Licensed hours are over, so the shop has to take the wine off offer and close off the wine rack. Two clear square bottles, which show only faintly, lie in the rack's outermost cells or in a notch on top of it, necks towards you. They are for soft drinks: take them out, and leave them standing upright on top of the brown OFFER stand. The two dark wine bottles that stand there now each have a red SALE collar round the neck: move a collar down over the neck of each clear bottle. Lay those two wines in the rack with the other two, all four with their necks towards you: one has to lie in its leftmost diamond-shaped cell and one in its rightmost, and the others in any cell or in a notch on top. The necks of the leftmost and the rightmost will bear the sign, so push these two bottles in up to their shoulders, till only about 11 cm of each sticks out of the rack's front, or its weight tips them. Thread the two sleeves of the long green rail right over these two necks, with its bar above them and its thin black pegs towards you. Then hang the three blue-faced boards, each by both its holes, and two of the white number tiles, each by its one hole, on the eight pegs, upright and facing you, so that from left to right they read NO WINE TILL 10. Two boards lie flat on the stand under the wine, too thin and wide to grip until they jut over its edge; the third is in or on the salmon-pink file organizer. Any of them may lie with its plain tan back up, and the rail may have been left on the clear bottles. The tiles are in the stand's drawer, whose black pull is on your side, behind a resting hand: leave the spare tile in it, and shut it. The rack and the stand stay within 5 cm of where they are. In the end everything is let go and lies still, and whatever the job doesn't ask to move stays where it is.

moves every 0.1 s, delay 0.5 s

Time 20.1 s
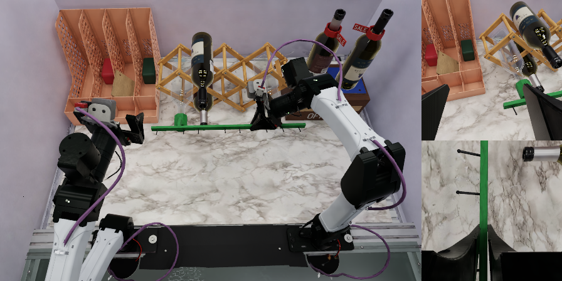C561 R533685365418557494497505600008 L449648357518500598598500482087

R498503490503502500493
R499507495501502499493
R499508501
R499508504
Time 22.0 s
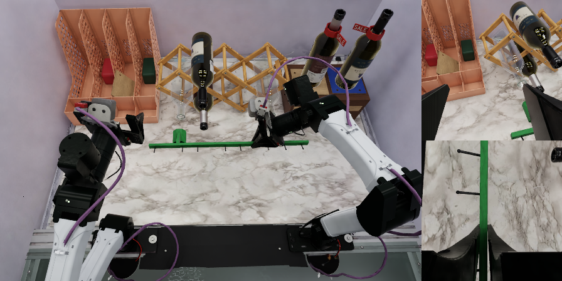C561 R532686352418557494497505600008 L449648357518500598598500482087

R499500502
R499500502
R499500502
R499500502
R499500502
R500500502
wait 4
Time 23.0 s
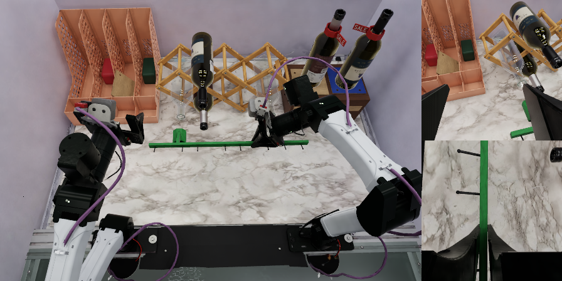C561 R532686352418557495497505600008 L449648357518500598598500482087

R494502499
R488504498501500501493
R470511497505501502493
R456517499509502502493
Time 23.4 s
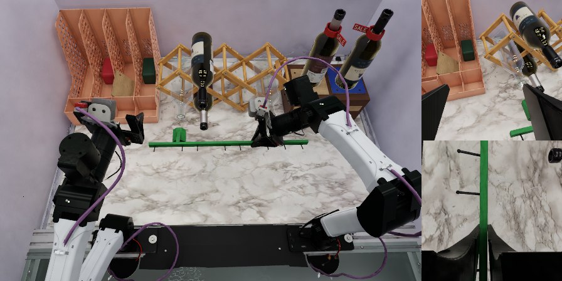C561 R532686353418557496497504600008 L449648357518500598598500482087

R439522502514504502493
R428522509517507503493
R421521515520509505493
R418522520520511506493
R417524524521512506493
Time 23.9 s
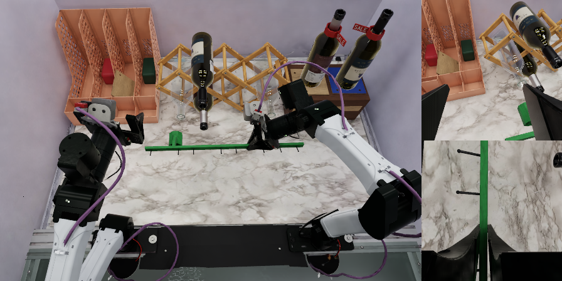C561 R526690349418557494495502600008 L449648357518500598598500482087

R417523525522513507493
R417519526524512508493
R416513528526511509493
R413502534530510510493
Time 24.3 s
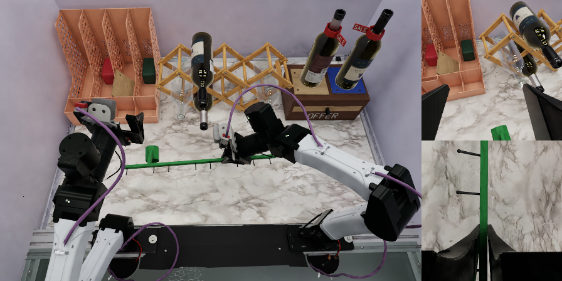C561 R504700344418558500492489599008 L449648357518500598598500482087

R409491540534508511493
R409482548540505511493
R412480553544502509493
R429486550541501507493
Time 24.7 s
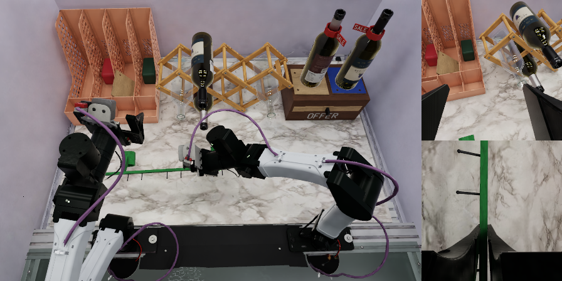C561 R483715343420559511494474596008 L449648357518500598598500482087

R445492544536501506493
R468502531526501505493
R480509522518502505493
R487506515513502505493
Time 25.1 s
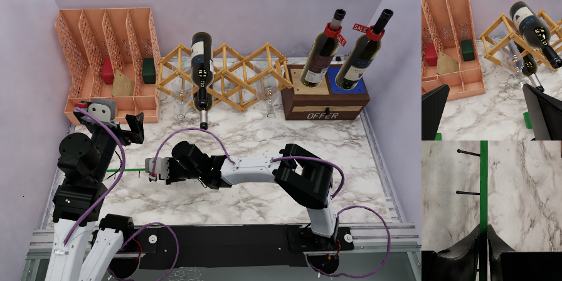C561 R456720350418550526496449586008 L449648357518500598598500482087

R488501512510502506493
R492502509507502504493
R494504507505502503493
R495503507505502502493
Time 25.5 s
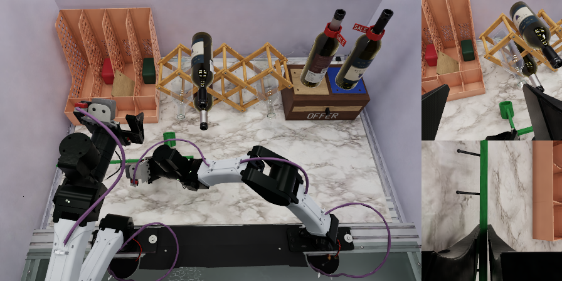C561 R446726358417544535493430571008 L449648357518500598598500482087

R495502507504502502493
R495502506504502502493
R496501506504502502493
R496501506504502502493
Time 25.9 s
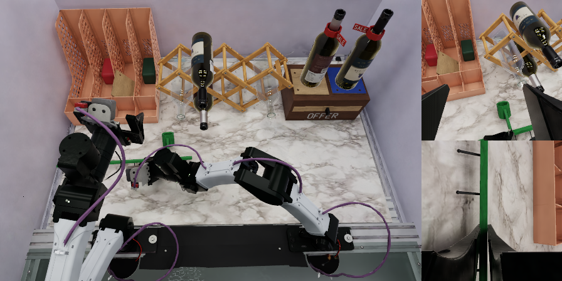C561 R444728359416540536495428569008 L449648357518500598598500482087

R496501506504502502493
R496501506504502502493
R496501506504502502493
R496501506504502502493
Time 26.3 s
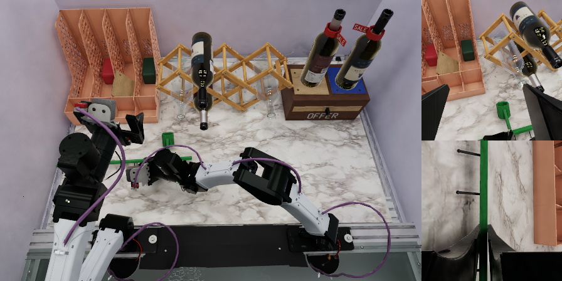C561 R444729359416540536495427568008 L449648357518500598598500482087

R496501506504502502493
R496501506504502501493
R497500505
R498499504
R498498503
R498498503
R498498503
R498498503
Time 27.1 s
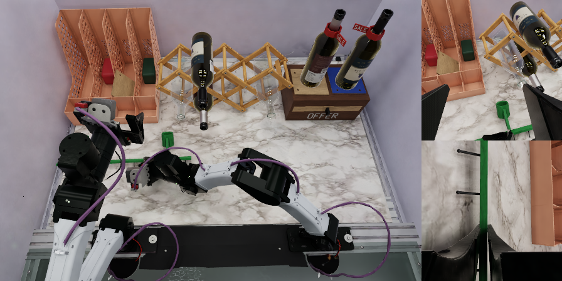C561 R444729360416538539496424565008 L449648357518500598598500482087

R498498503
R498498502
R499498502
R500498501
R500498501
R500498501
hold
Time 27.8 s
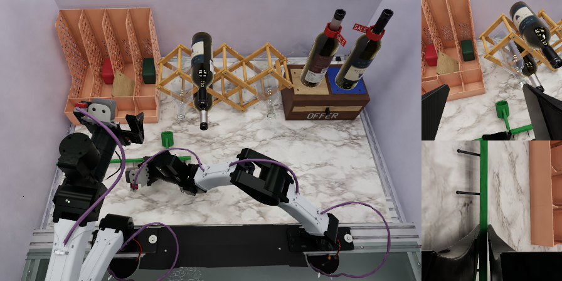C561 R443729360416537539497424565008 L449648357518500598598500482087

hold
R502504500497501500493
R504509499495502498493
R504509499495501498493
R504509499495501498493
R504508499497500498493
R503508498
R503508498498500498514
R503508498498500498511
